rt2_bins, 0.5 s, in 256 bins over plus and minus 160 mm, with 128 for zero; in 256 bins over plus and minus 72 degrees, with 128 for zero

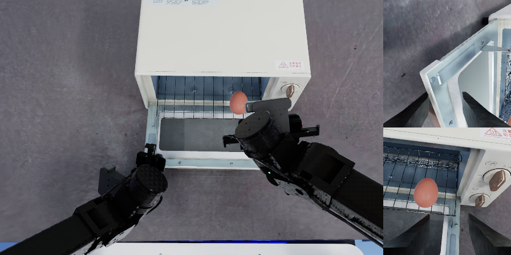R 313 -104 177, 74 0 -67, 7 -99 8, 39. L 250 119 62, 68 -20 -70, 67 -21 71, 35. Camera 43 28 831, 36 2 -93, 0 -100 -2

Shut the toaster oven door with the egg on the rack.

0 117 94 142 88 120 159 162 159 127 189 127 128 128 114
